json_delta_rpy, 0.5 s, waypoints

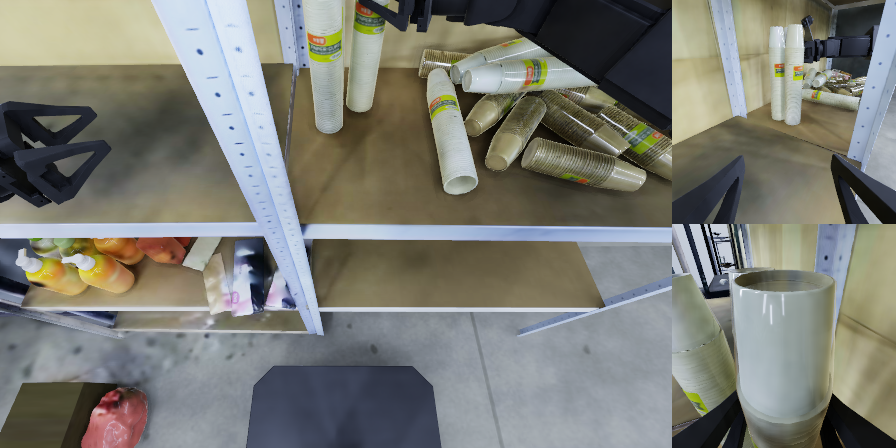R 721 -26 201, 31 94 -12, 95 -32 -3, 48. L 497 326 144, 57 -82 1, -82 -57 0, 67. Base. Camera 217 23 406, 49 0 -87, 0 -100 0

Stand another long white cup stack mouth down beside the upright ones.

{"right": {"position": {"x": 1.5, "y": -1.8, "z": -4.8}, "rotation": {"roll": -0.7, "pitch": 0.1, "yaw": -0.2}, "grip": 0.37}, "left": {"position": {"x": 0.1, "y": -0.1, "z": -0.3}, "rotation": {"roll": -0.1, "pitch": 0.1, "yaw": 0.1}, "grip": 0.68}}
